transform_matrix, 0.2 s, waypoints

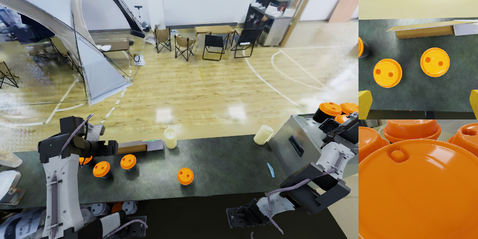R 275 -740 312, 55 -76 -35, -81 -58 0, 73. L 268 358 296, 45 0 -89, 1 -100 0, 94. Camera -61 28 850, 65 -3 -76, -7 -100 -2
right matrix: 0.202 -0.813 0.545 0.275 -0.289 -0.582 -0.760 -0.740 0.936 -0.004 -0.353 0.312; gripper: 0.073
left matrix: 0.892 0.008 0.452 0.268 0.006 -1.000 0.005 0.358 0.452 -0.002 -0.892 0.296; gripper: 0.094

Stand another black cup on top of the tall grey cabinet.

right matrix: 0.211 -0.806 0.552 0.274 -0.297 -0.591 -0.750 -0.740 0.931 -0.005 -0.364 0.306; gripper: 0.071
left matrix: 0.891 0.007 0.453 0.268 0.005 -1.000 0.005 0.358 0.453 -0.002 -0.891 0.296
